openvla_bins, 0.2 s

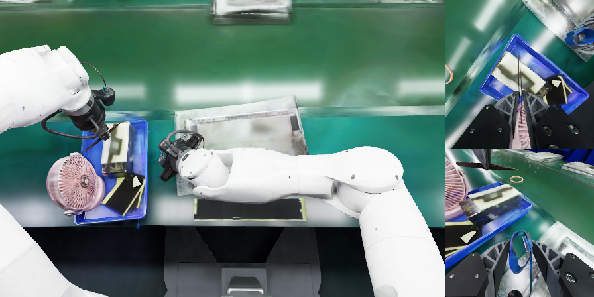R -159 12 822, -53 -18 83, 59 -78 21, 35. L -333 -40 773, 0 41 91, 67 68 -31, 6. Camera 832, -6 -35 -93

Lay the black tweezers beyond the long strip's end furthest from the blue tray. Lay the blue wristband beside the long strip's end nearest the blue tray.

119 173 118 121 136 119 90 128 128 128 128 128 128 0
